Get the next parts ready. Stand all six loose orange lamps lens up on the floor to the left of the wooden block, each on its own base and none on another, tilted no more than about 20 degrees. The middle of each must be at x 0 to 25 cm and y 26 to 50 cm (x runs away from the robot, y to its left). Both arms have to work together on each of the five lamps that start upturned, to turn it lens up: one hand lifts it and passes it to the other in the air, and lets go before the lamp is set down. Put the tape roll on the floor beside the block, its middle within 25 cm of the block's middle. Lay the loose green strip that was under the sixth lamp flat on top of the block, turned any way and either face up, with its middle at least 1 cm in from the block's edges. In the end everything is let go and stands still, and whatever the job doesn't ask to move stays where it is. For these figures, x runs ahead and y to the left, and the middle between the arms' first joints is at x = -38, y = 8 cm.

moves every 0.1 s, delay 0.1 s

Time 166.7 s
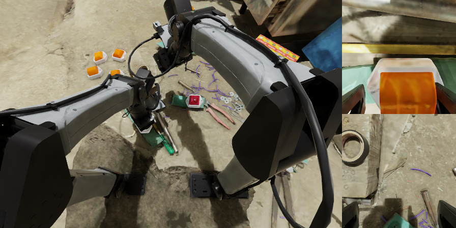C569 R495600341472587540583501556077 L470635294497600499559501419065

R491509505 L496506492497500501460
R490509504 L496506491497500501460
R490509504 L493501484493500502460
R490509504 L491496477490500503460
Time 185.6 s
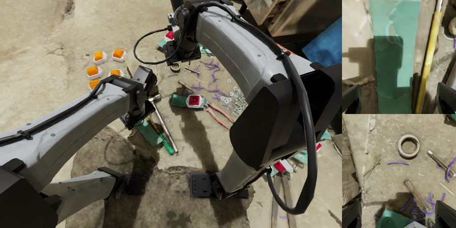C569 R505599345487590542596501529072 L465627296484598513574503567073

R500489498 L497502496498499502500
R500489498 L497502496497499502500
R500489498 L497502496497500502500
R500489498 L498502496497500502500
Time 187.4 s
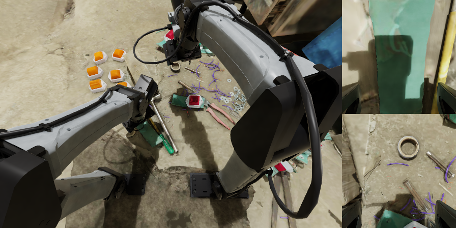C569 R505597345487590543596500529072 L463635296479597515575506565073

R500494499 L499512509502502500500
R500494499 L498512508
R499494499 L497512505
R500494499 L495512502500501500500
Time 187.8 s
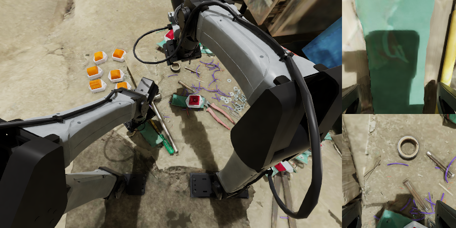C569 R505597345487589543596500529072 L463639297479597516576506564073

R499495499 L495509502
R499496499 L496507503500500500500
R499496499 L497504503
R499496499 L497504503
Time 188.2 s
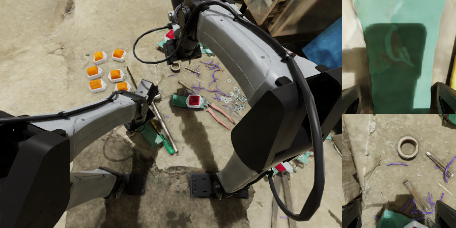C569 R505597345487589543596500529072 L462641296479597515576507564073

R500497499 L497504503500500500460
R500496500 L497504503500500500460
R500496500 L498504502500500500460
R500497500 L498504502500501500460
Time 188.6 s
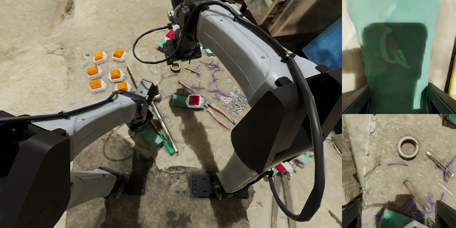C569 R505597345487589543596500529072 L462641297479597515576507564053

R500497500 L498504502500500500460
R500497500 L498504502500500500460
R500497500 L498504502
R500497500 L498504502
R500497500 L495500494496500501490
R500497500 L492496486493500502490
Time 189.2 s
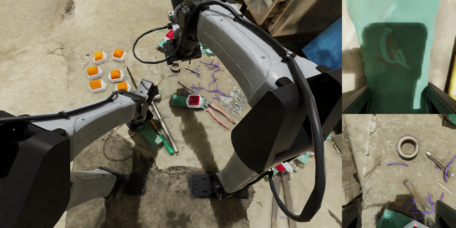C569 R505596345487589543596500529072 L462641297479597515576507564053

L493487486492503502490
L495478488492506502490
L496469502497505500490
L498462521504503497490
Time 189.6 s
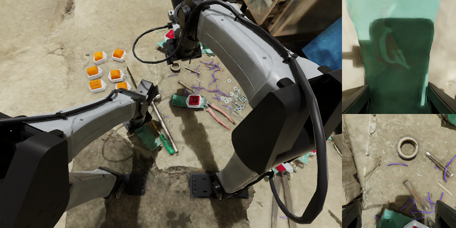C569 R505596345487589543596500529072 L461639293476597509577513562053

L498462530507501496490
L497463533507501496490
L496464533505502496490
L495464534505502496490
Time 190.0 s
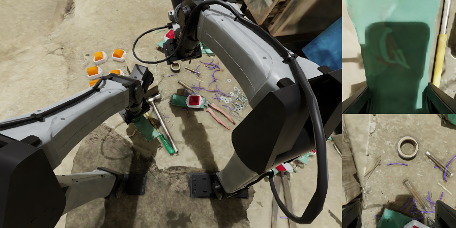C569 R505596345487589543596500529072 L460628302478596515577508563053

L497473526503503496490
L498478526501504496490
L498479528500505496490
L498475537501506496490
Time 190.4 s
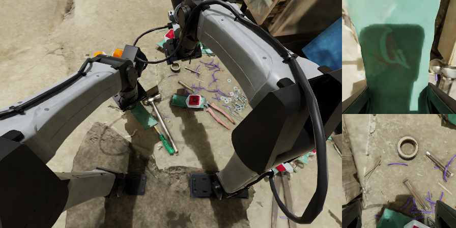C569 R505596345487589543596500529072 L458620311481596519578503563053

L499479530502505496490
L501483531501509496490
L503488533499511495490
L503488538499512495490
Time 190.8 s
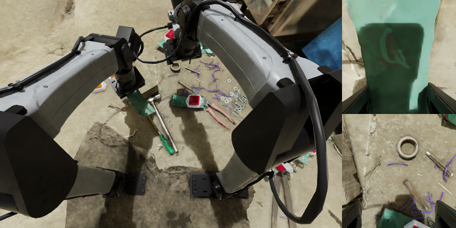C569 R505596345487589543596500529072 L458615320483596521580501560053

L503489544501511494490
L502491544502510495490
L501493544503508495490
L500495545503507495490
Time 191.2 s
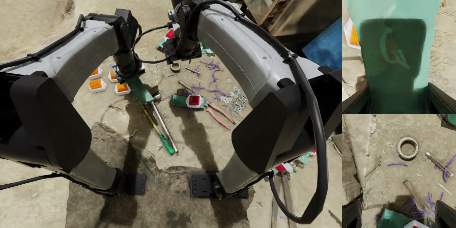C569 R505596345487589544596500529072 L458613335488597521585499553053

L500496543504506495490
L499496540504505496490
L500496528503504496490
L500496524503504497490
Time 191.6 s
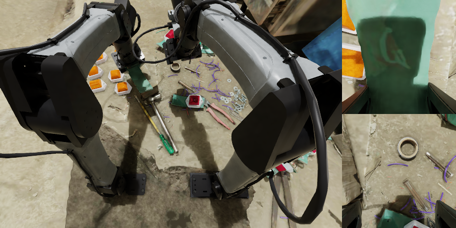C569 R505596345487589544596500529072 L458613347491597523587496549053

L499497521504503497490
L499497522504503497490
L498497522504502497490
L499496521504502497490
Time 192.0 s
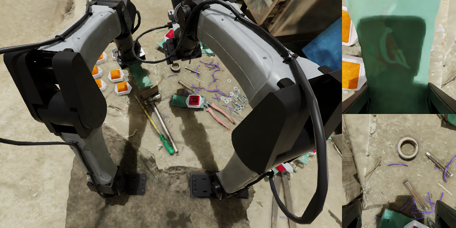C569 R505596345487589544596500529072 L458614352492597524588495548053

L499495519504502497490
L499495514504502497490
L499495514504502497490
L498496515504501497490
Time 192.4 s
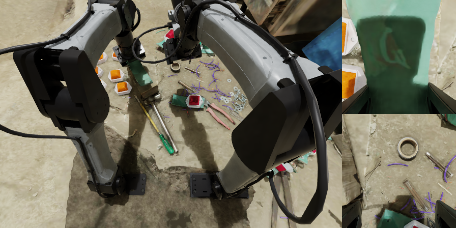C569 R505596345487589544596500529072 L458615355493597525588494548053

L498496517504501498490
L499496515504501498490
L499495511504501498490
L499495509504501498490
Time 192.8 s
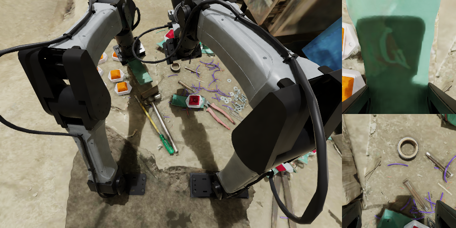C569 R505596345487589544596500529072 L458615357493597525588494548053

L499494509504501498490
L499495508503501498490
L499495508503501498490
L499494508503501498490
L499494509504501498490
L499494509504501498490
L499494509504501498490
L499494508503501498490
L499495508503501498490
L499494509503501498490
L499494509504501498490
L499494509504501498490
L499495509504501498490
L499495508503501498490
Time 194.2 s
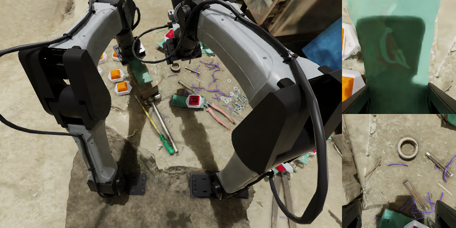C569 R505596345487589544596500529072 L458615357493597525588494548053

L499495508503501498490
L499495508503501498490
L499495508503501498490
L499495508504501498490
L499496507503501498490
L499496507503501498490
L499496507503501498490
L499496507503501498490
L500496507503501498490
L500496507503502498490
L500496507503502498490
L501498511505501498490
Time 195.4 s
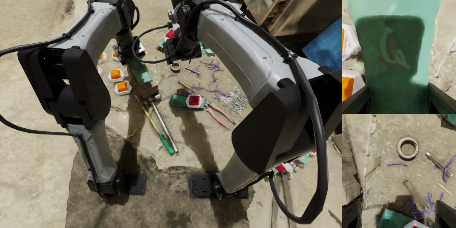C569 R505596345487589544596500529072 L458615357494597525588493548053

L502500516507501498490
L502506514506501498490
L501513510504501499490
L501517504501501499490
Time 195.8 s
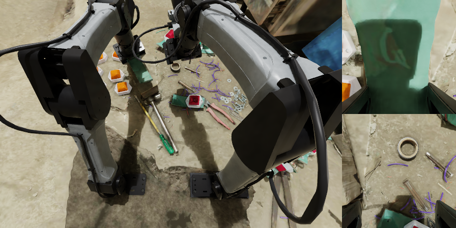C569 R505596345487589544596500529072 L458615359494596528588491547053

L500516501
L501511503501501499490
L501507504
L500504504501501499520
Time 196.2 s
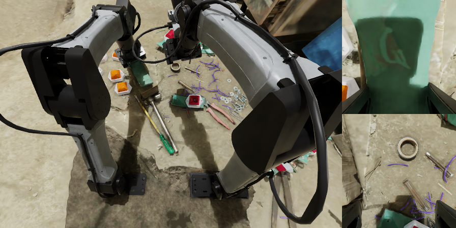C569 R505596345487589544596500529072 L458619358494596527588492547053

L500504504501501499520
L500503504502501499518
L500503504
L500503504
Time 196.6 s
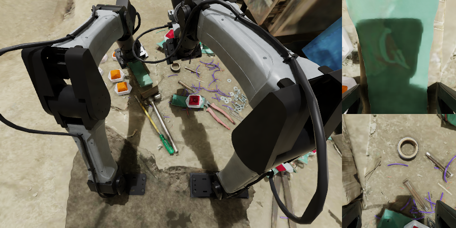C569 R505596345487589544596500529072 L458619358494596527588492547071

L500503504
L500500495498501499500
L500497487495501499500
L501486489496503500500
L502474491498506500500
L493464493502508500500
L484458493505509500500
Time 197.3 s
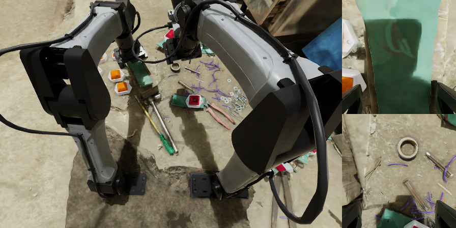C569 R505596345487589544596500529072 L458617356494597524589494546071

L484465493505507500500
L476464491506505500500
L472467488507505500500
L472473487506505500500
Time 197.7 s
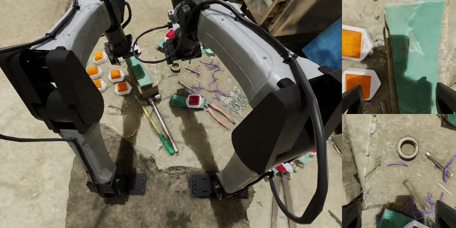C569 R505596345487589544596500529072 L452610354494596526591494541071

L468476485505505501500
L466478486506505501500
L465481484506506502500
L463482483506505502500
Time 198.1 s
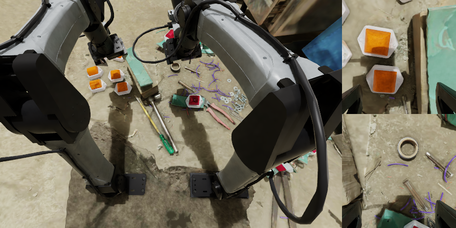C569 R505596345487589544596500529072 L442606349493596527591495540071

L463481486507506503500
L464482487508506503500
L464484486508507503500
L463485484508507503500
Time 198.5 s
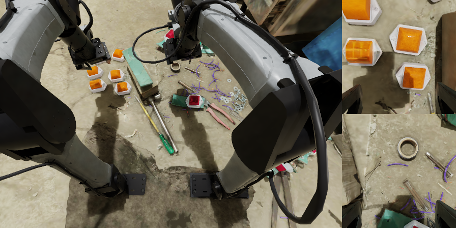C569 R505596345487589544596500529072 L427604341491596527592498539071

L465485486508507504500
L466487486508506504500
L470488487507506504500
L473489489507505503500
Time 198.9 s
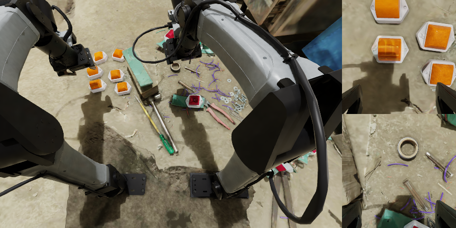C569 R505596345487589544596500529072 L414603334489595529593499537071

L483488495507505503500
L487488496507504502500
L490489496507503502500
L488489495506501501500
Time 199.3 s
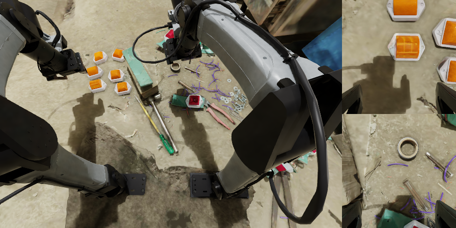C569 R505596345487589544596500529072 L408603331488595529593501536071

L488489496506500501500
L491489498506501501500
L493489499506501501500
L496489500506501501500
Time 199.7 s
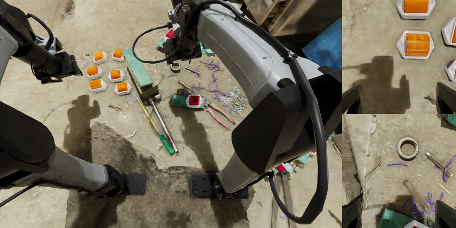C569 R505596345487589544596500529072 L404604328487595529593501538071

L495489500506501501500
L495489499506501501500
L494489498506500501500
L496489500506501501500
